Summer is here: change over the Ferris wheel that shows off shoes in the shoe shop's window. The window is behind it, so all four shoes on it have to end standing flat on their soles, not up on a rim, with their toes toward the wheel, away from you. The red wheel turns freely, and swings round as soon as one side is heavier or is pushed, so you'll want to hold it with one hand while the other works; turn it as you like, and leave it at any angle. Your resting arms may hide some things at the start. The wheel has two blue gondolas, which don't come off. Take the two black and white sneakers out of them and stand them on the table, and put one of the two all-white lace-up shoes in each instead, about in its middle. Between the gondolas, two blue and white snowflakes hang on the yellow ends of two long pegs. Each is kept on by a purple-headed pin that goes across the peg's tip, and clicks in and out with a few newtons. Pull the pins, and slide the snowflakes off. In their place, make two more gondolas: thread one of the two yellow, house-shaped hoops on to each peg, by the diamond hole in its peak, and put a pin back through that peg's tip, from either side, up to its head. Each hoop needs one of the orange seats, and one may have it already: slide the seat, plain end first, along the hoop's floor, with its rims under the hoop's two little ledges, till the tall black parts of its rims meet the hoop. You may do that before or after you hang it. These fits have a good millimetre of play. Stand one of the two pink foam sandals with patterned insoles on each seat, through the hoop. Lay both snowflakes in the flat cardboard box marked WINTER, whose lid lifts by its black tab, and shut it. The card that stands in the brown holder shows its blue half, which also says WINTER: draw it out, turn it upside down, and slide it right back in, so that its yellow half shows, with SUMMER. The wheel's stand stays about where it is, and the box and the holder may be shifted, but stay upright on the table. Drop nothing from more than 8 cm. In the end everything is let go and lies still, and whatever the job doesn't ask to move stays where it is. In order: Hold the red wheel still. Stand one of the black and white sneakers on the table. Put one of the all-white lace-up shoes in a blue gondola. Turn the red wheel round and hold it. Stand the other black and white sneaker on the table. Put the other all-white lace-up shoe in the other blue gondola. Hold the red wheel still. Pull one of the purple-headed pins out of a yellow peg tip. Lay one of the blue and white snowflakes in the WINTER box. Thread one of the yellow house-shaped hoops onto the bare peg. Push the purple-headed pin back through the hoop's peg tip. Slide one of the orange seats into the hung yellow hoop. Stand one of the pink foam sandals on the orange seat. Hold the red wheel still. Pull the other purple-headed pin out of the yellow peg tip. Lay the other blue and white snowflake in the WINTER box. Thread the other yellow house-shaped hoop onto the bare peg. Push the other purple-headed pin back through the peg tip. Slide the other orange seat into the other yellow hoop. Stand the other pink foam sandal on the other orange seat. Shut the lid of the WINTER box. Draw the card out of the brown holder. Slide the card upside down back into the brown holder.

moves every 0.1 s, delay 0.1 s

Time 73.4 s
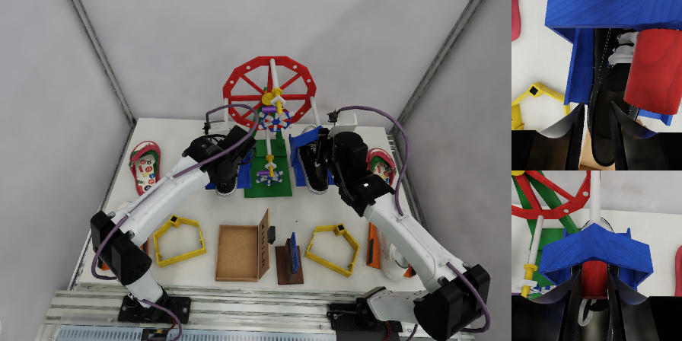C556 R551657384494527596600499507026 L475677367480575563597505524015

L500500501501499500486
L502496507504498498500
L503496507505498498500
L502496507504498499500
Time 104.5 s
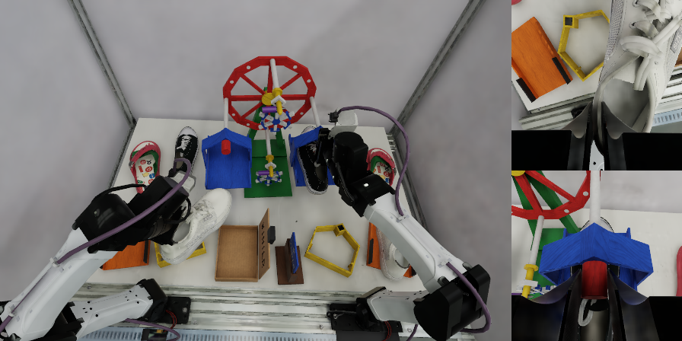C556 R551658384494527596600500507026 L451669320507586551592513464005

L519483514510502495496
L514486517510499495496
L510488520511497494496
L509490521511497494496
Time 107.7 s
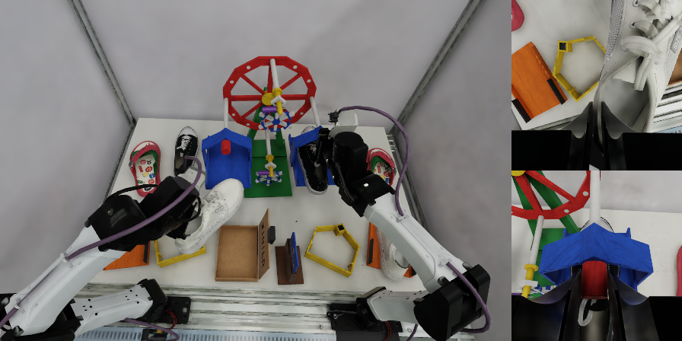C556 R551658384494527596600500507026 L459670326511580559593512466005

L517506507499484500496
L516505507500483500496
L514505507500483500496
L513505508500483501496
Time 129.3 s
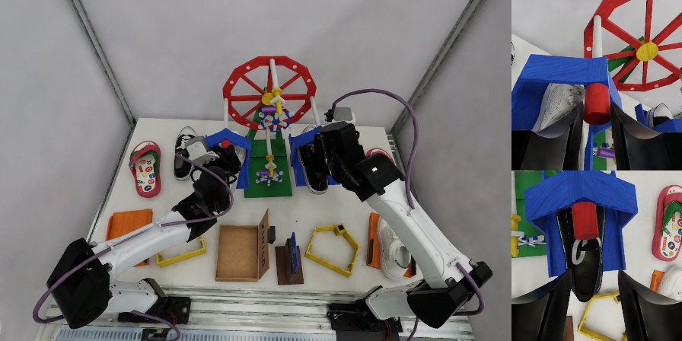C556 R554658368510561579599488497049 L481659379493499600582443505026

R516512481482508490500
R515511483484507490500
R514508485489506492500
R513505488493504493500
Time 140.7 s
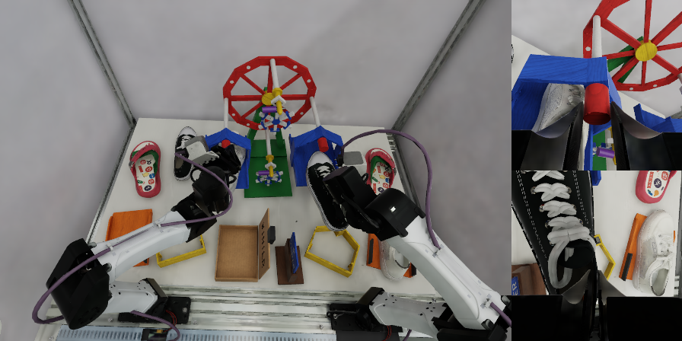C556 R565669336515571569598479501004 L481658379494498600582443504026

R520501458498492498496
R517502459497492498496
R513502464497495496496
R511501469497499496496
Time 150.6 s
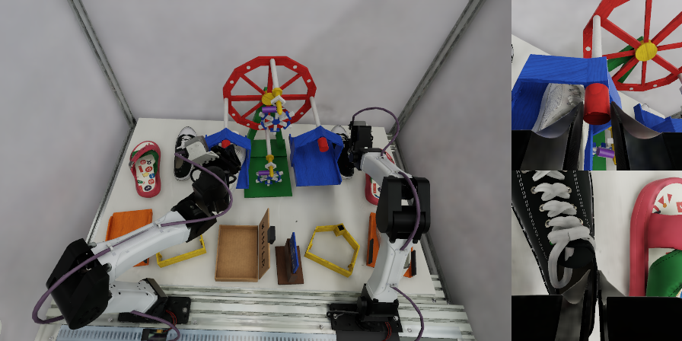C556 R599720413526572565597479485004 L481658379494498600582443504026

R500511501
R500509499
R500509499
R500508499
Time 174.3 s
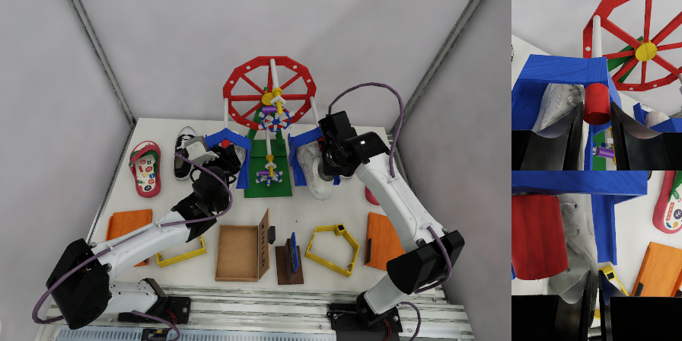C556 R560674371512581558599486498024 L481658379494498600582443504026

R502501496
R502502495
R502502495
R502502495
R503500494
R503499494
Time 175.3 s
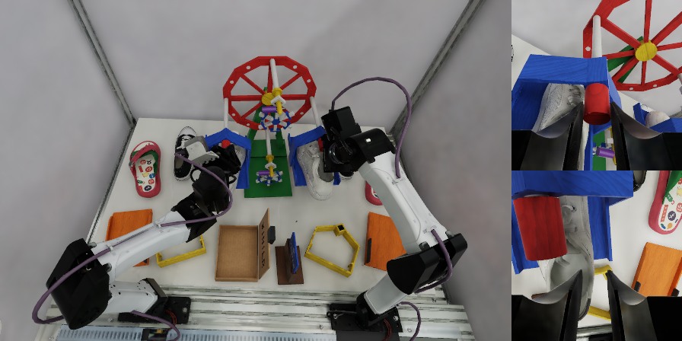C556 R560664370512578562599487498025 L481658379494498600582443504026

R492493463495497504500
R492503453496495507500
R494504456498495508500
R492508455500495511500
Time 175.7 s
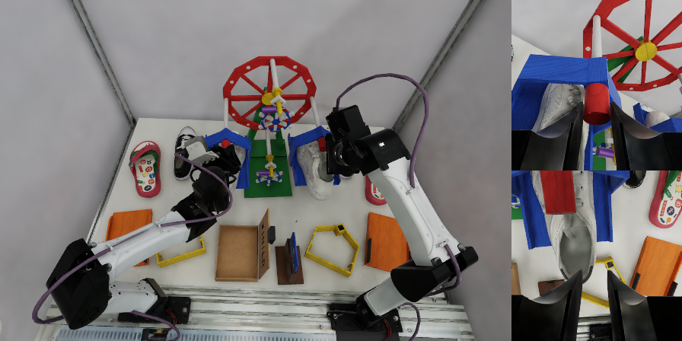C556 R559660359507579561600490501025 L481658379494498600582443504026

R487513461501494513500
R485536474498495510500
R484546489498496508500
R483542502499498506500
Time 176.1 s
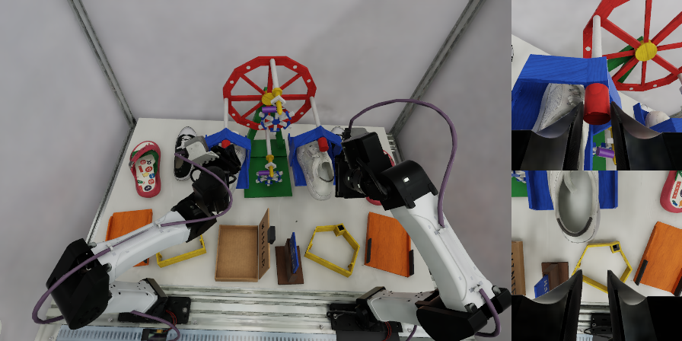C556 R560664347499578563600498505025 L481658379494498600582443504026

R482545509499498505500
R483544511500498505500
R485539509501499505500
R486527513501499504500
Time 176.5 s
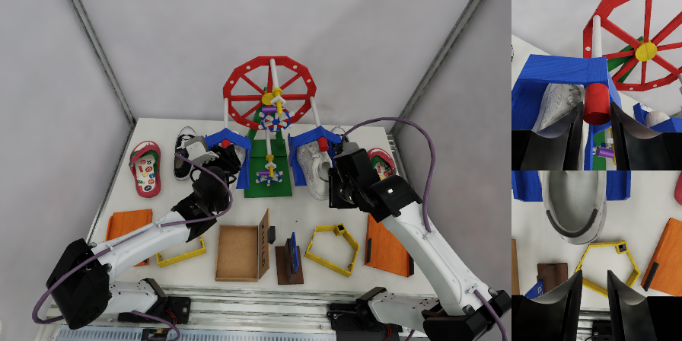C556 R559678347498579561600498505025 L481658379494498600582443504026

R486515519502499505500
R487511523501499504500
R489514525499499503500
R491515524497499502500
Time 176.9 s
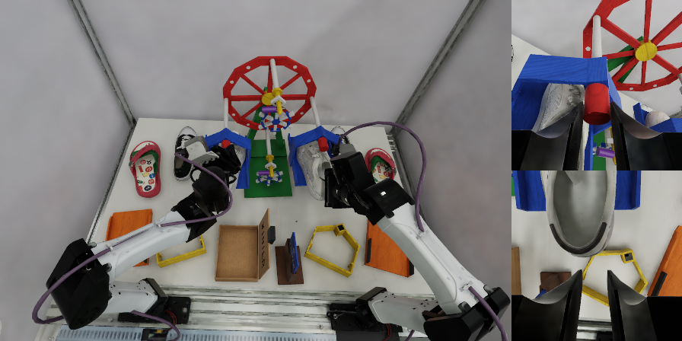C556 R557679352497577564600500505025 L481658379494498600582443504026

R491511523498498502500
R491506520499497502500
R491503517501497502500
R492503517
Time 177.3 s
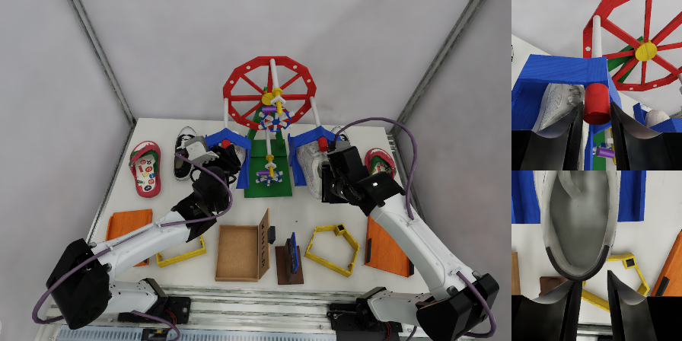C556 R556681355496579561600500505025 L481658379494498600582443504026

R492504518
R492504521
R492505523
R493505521
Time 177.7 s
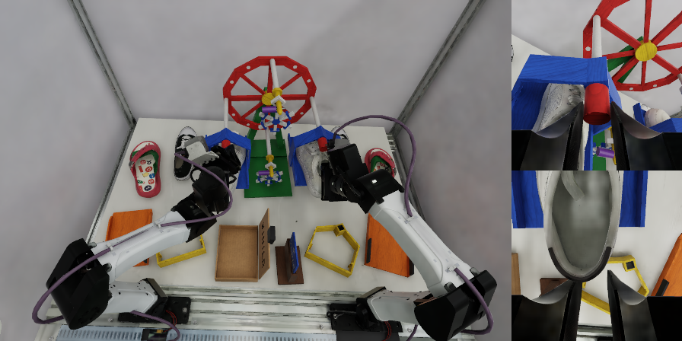C556 R556681356496579561600500506025 L481658379494498600582443504026

R493505518
R493504516
R493505515
R493505515
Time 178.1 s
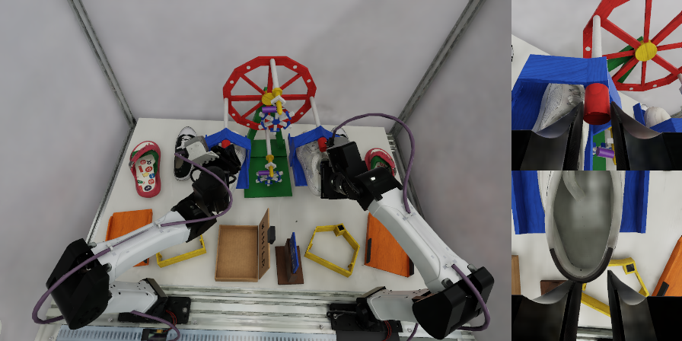C556 R556681358496579561600500506025 L481658379494498600582443504026

R493505514
R494504513
R496502510
R497503507
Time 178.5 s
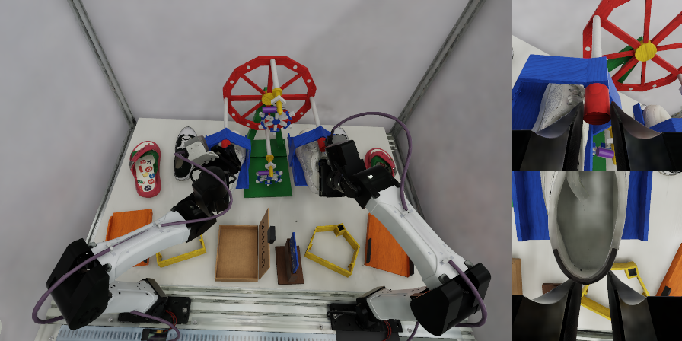C556 R555682360495578562600501507025 L481658379494498600582443504026

R498503505 L500502501
R499503503 L500502501
R500503501 L500502501
R500503500 L500502501
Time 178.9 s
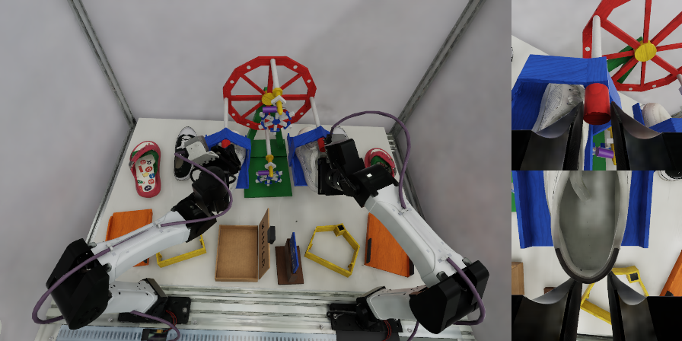C556 R554682362494578563600502507025 L481658379494498600582443504026

R500503499 L499502501
R500503499 L500502501
R501503499 L500502501
R502497486499501500535 L500502500
R503492473499501500535 L500502501
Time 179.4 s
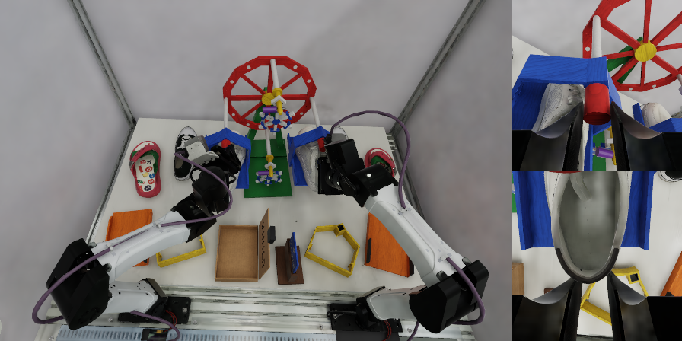C556 R554682362494577563600502507035 L481658379494498600582443504026

R509486472498502505525 L500502501
R517481473497503510500 L500502501
R526480481495504517500 L499502501
R531479489493505522500 L499502501
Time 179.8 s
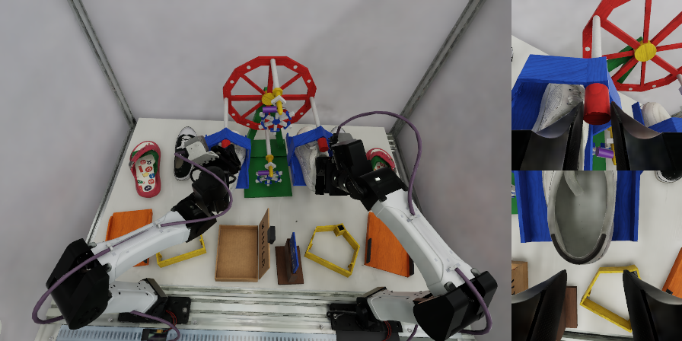C556 R559677360491575565600509503060 L481658379494498600582443504026

R526477494493503526500 L500495501499499506490
R517473497494500528500 L502488500499499511490
R507473502495497529500 L503480501498499518490
R502476507494495529500 L504473501498499524490
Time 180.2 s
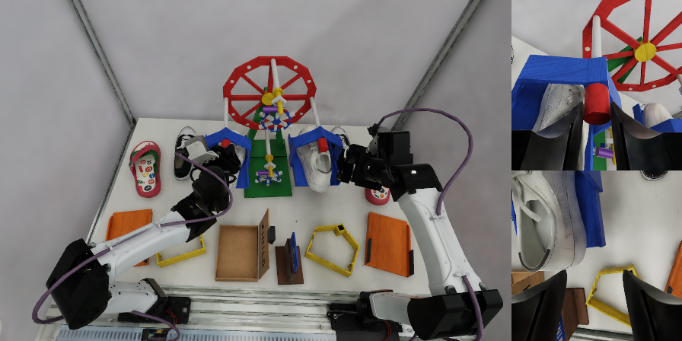C556 R572670365481573566594532492060 L481657379494498600584446504026

R495477513495494530500 L506470501498499527490
R490475517496493530500 L508470502498499527490
R483473520497493530500 L510471502498499526490
R479470523498493530500 L511472502498499525490
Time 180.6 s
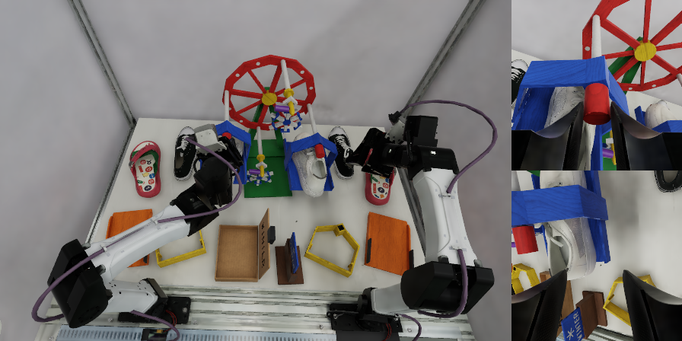C556 R576666375464567565584553492060 L483649379495498600594467504026

R478473517498494526500 L510478502499499520490
R478472519499494525500 L511480502499499519490
R478470522500494525500 L512480502499500519490
R480469522501495523500 L513480502499500519490
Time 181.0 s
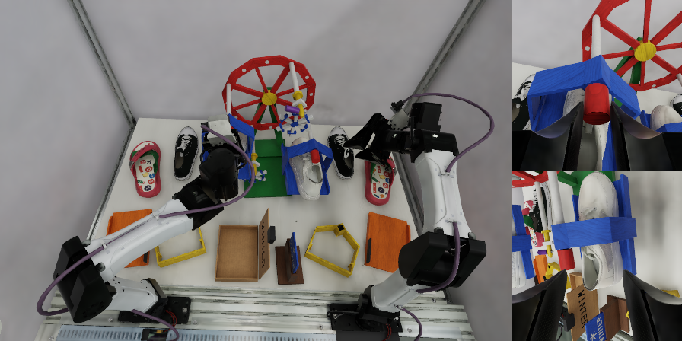C556 R573661385449558564572570494060 L485643379495498600599483504026

R481469525501495524500 L515480503499500520490
R482468526501495524500 L516480503499500520490
R483467524501495523500 L516481503499500519490
R482467526501495523500 L517482503499500519490
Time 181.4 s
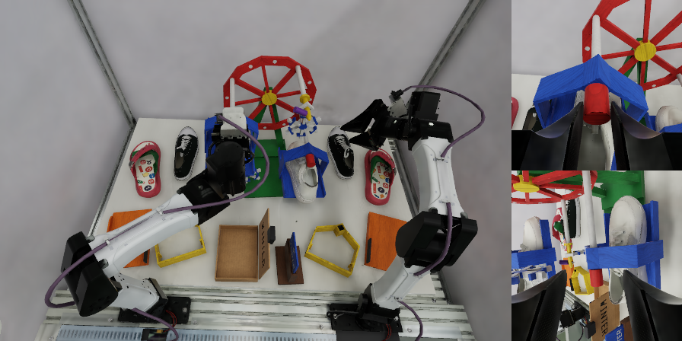C556 R571657398439546564558582497060 L488638379495498600600500505026

R482467526501495524500 L519482503499500520490
R482468522501495522500 L518484503499500518490
R476473522501495518500 L521483503499500520490
R470477521500495515500 L523483504499500522490
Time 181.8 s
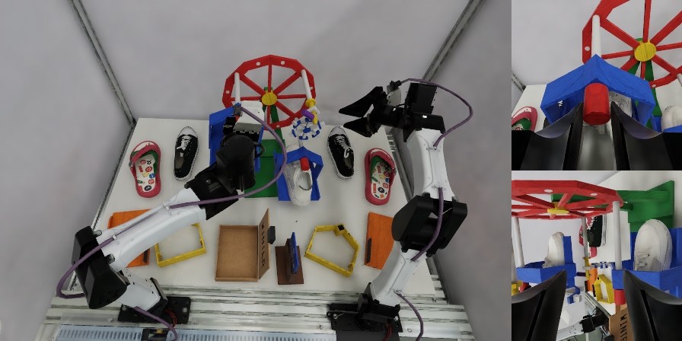C556 R569654409432534565543590498060 L492634379496499600599516504026

R462482520500495511500 L527482504499500524490
R454488518500495508500 L528483504499500525490
R461491508499495506500 L522488504499500518490
R475489501499497504500 L523489504499500518490
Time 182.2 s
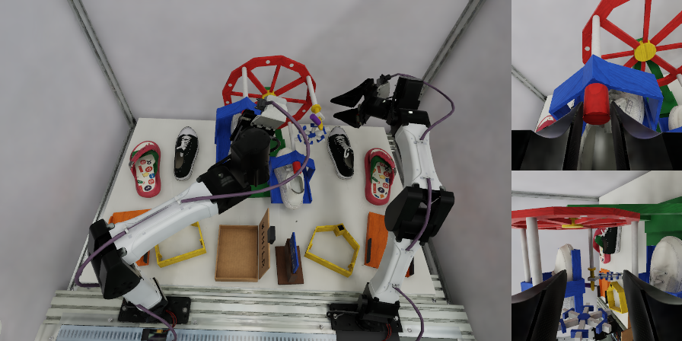C556 R560654418427528563536593500060 L498629380496499600593538504026

R488486495499499503500 L525489504499500520490
R493484493 L522491504499501516490
R494486493 L522492504499501516490
R494486492 L521494504499501515490
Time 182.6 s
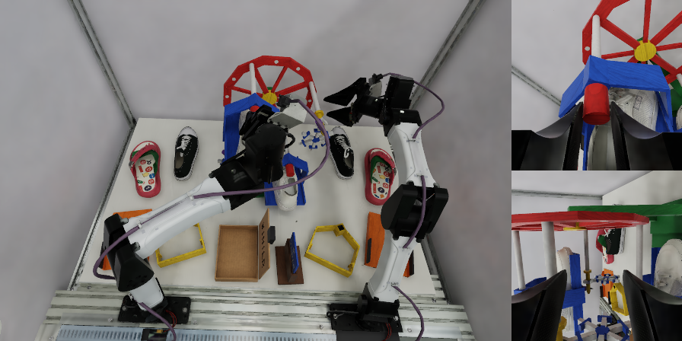C556 R559654419427527563535594500060 L502627380496499600586551504026

R494487492 L523494504499501516490
R494489492 L519496504500501512490
R495492492 L517497504500501511490
R495493492 L517497504500501510490
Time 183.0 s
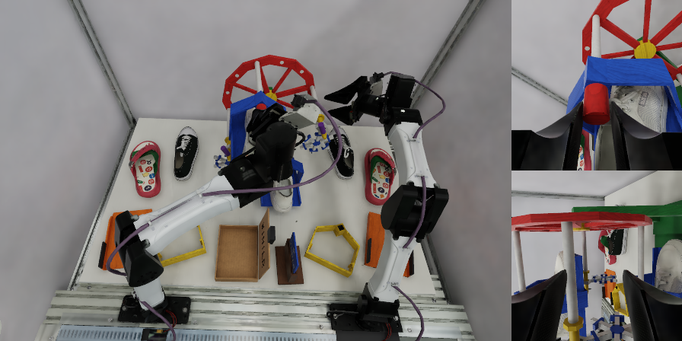C556 R559652418427527563534594499060 L506626380496499600580560504026

R495493493 L519497504500501511490
R496492494 L519497504500501511490
R498492495 L518497504500501510490
R499494497 L517498504499501509490
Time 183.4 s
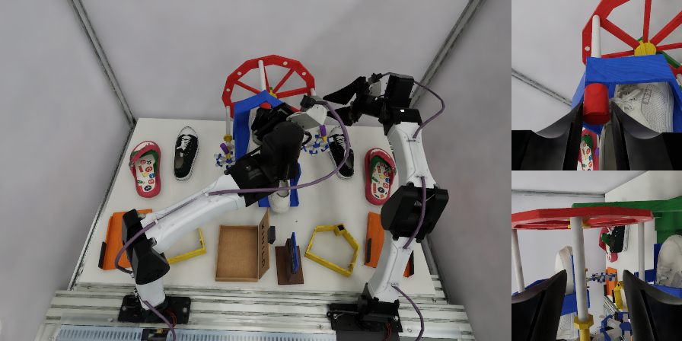C556 R557651417427527562533594499060 L509625380496499600574567503026

R500498499 L514499504500501507490
L511499503500501505490
R500503501 L509500503500501503490
R501503501 L509500503
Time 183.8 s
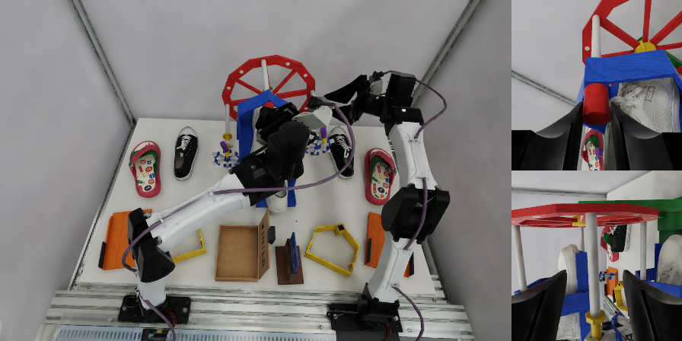C556 R557650416426526562533594500060 L510625380496499600572570503026

R501503502 L509500503
R501503502 L508500503
R501503502 L506500503
R501503502 L504500503
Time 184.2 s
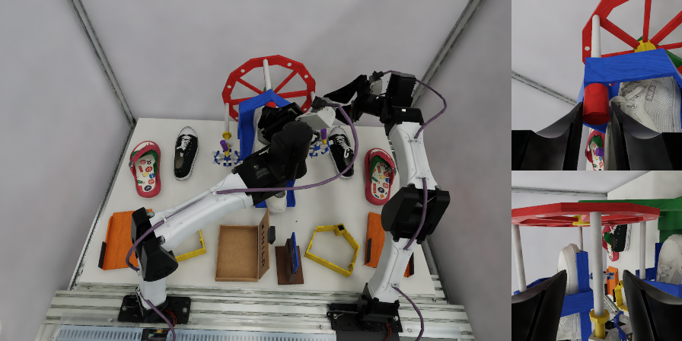C556 R557650416426526562533594500060 L512624380496500600569573503026

R501503502 L503501502
R501503502 L503501501501502497490
R501503502 L503501501501502497490
R501503502 L503501501500502497490
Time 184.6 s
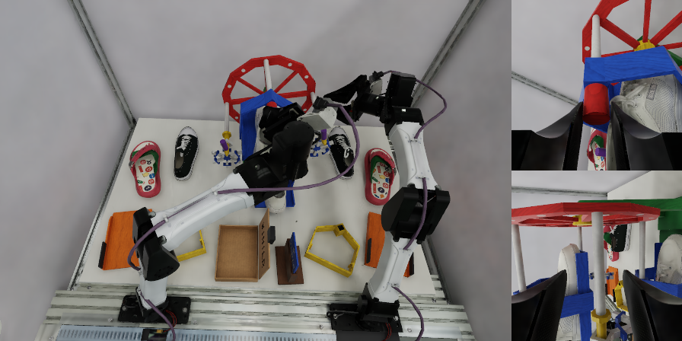C556 R557650416426526562533594500060 L512624380496500600568573503026

R501503502 L503501501500502497490
R501503502 L503501501501502497490
R501503502 L503501501501502497490
R501503502 L503501501500502497490
R500503501 L503501501
R501503501 L503501501
R501503502 L503501501
R501503501 L503501501
R500503501 L503501501
R500503501 L503501501
R501503501 L503501501
R501503501 L503501501
R500503501 L503501501
R493507500500500501500 L503501501
R486510499500500502500 L503501501
R480513498499500503500 L503501501
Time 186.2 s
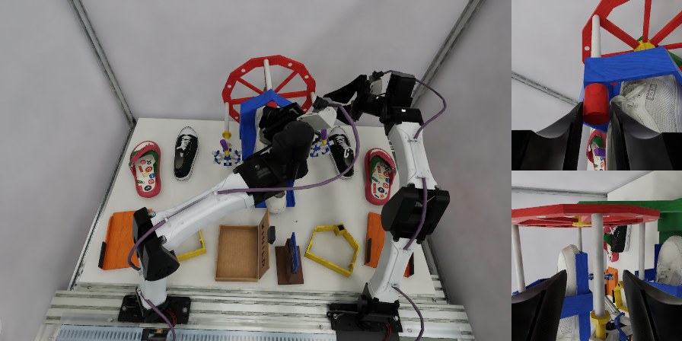C556 R557653417426526562533594500060 L512624380496500600568573503026

R475505495500500504500 L503501501
R480490495503501503500 L503501501
R484482498504502502500 L503501501
R484483499503501501500 L502501501
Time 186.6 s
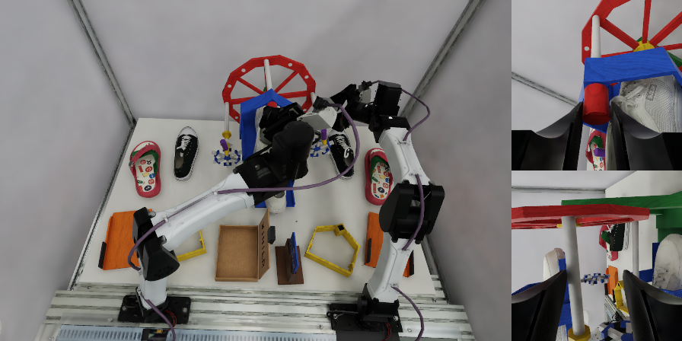C556 R552659418425526560531595498060 L512624380496500600569573503026

R486484501502502501500 L502501501
R490485500 L502501501
R491486502502502500500 L502501501
R491487504502502500500 L502501501
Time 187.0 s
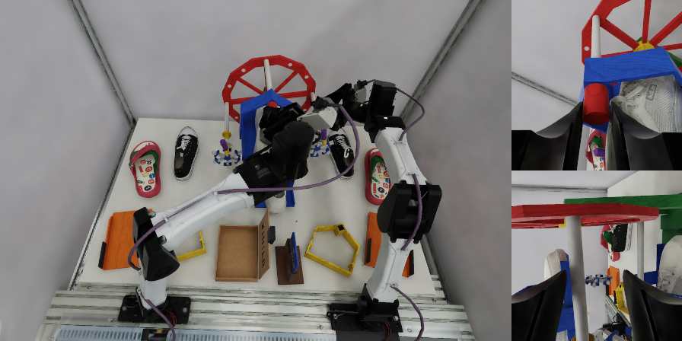C556 R549658418424525560530595498060 L512624380496500600569573503026

R490488505 L502501501
R489492507 L502501501
R490497506 L502501501
R493498505 L502501501
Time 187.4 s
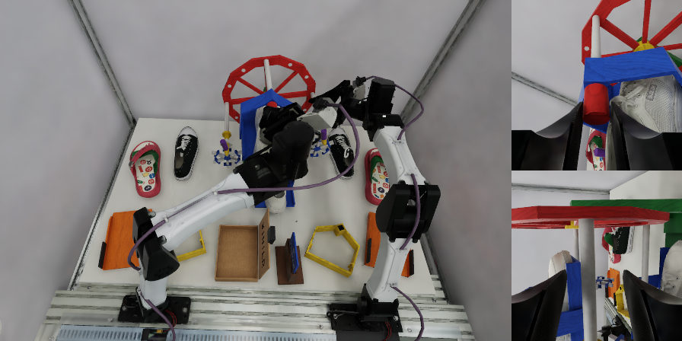C556 R547657419424524561531595501060 L512624380496500600569573503026

R495496503 L502501501
R497493502 L502501501
R497493502 L502501501
R497494501 L502501501
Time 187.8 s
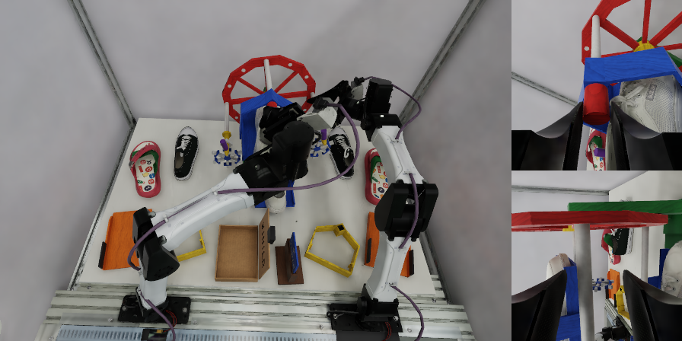C556 R546656420425524562531595500060 L512624380496500600569573503026

R497496500 L502501501
R498499500 L502501501
L502501501
L502501501
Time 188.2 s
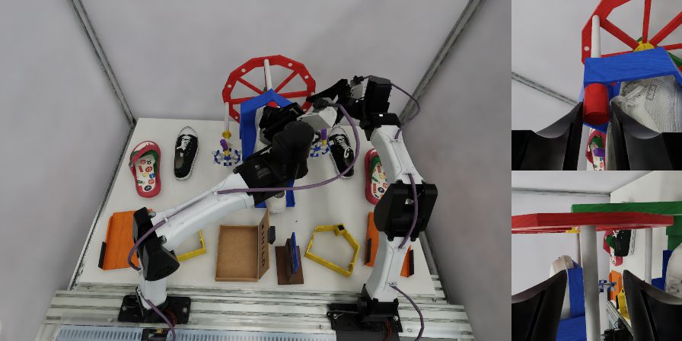C556 R545656420425524562530595499060 L512624380496500600569573503026

L502501501
L502501501
L502501501
L502501501
R501499499500500500460 L502501501
R500499499500500500460 L502501501
R500499499500500500460 L502501501
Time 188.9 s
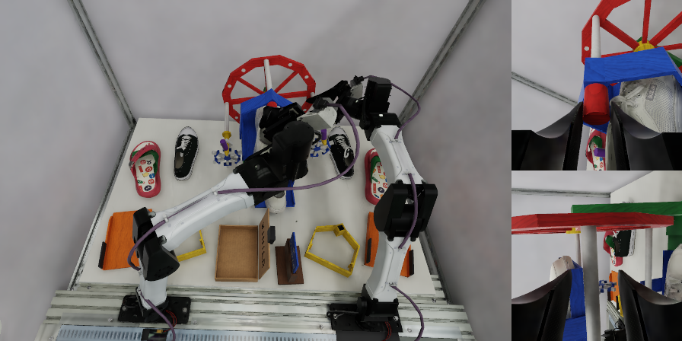C556 R545656420425524562530595499022 L512624380496500600569573503026

R500499499500500500478 L502501501
R501500499500500500483 L502501501
R501501499500500500486 L502501501
R501501499500500500486 L502501501
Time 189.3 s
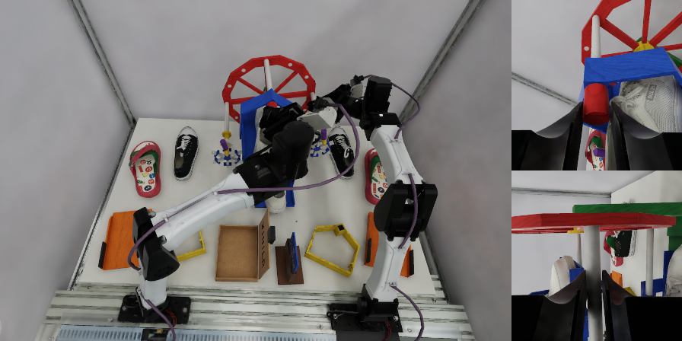C556 R545655420425524562530595500014 L512624380496499600569572503026

R501501499500500500486 L502501501
L502501501
L502501501
L502501501
L502501501
L502501501
L502501501
L502501501
L502501501
L502501501
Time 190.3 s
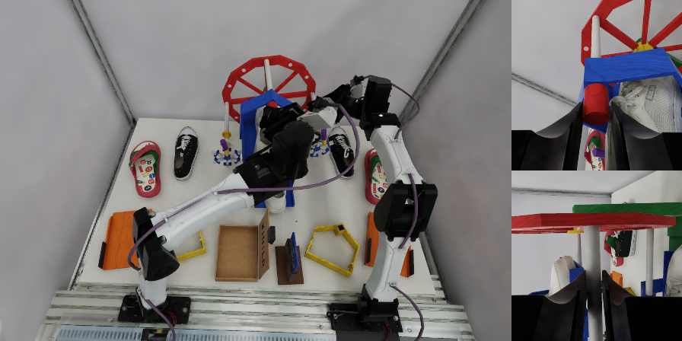C556 R545655420425523562530595500014 L512624380497499600569572503026

L501501501
L502501501500501500525
L501501501500501500525
L501501501500501500524
L496502500499498503500
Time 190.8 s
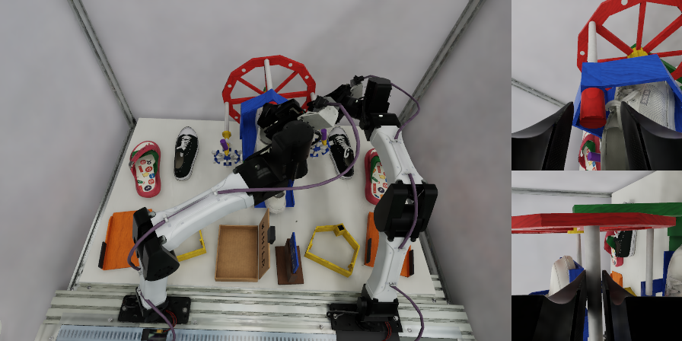C556 R545655420425523562530595500014 L515624381501498600573568500050

L493503499499496505500
L492503499499496505500
L492503499499496505500
L493503498499496505500
L494503496499496504500
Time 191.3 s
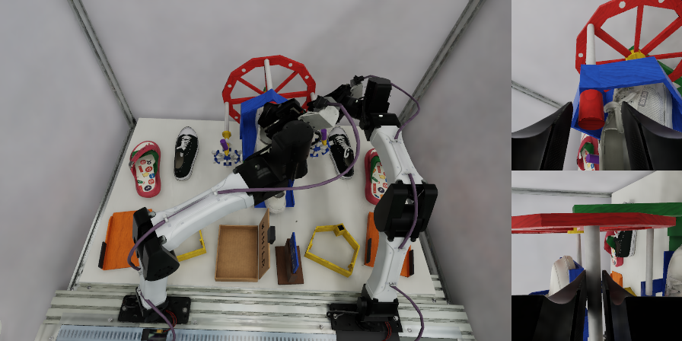C556 R545655420425523562530595500014 L514624381500499600572569501050

L496503483499497503500
L498502469
L494497462501499498500
L489485457504499493500
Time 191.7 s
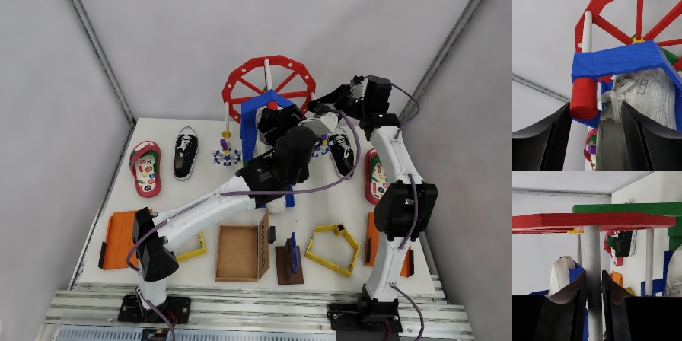C556 R545656420425523562530595500014 L513628377496501600567574502051

L477478465509499486500
L465474477512498481500
L456480487512497477500
L453485493510497475500
